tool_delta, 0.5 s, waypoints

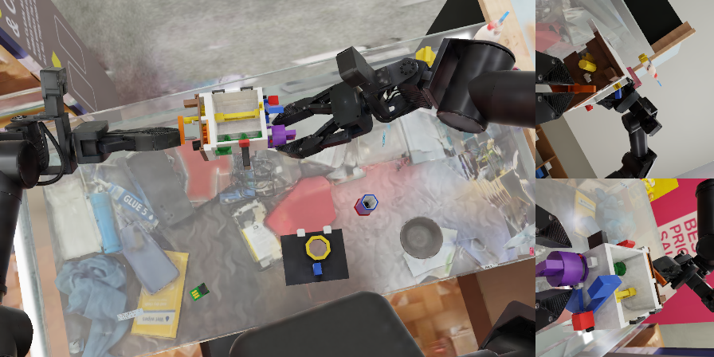R 24 911 262, -85 48 -22, -11 24 96, 48. L -162 878 251, 100 3 6, 6 -85 -52, 8. Camera 961, 0 98 20, 100 0 0

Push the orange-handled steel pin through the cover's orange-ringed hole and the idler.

R500500500500500500456 L500500500500500500492
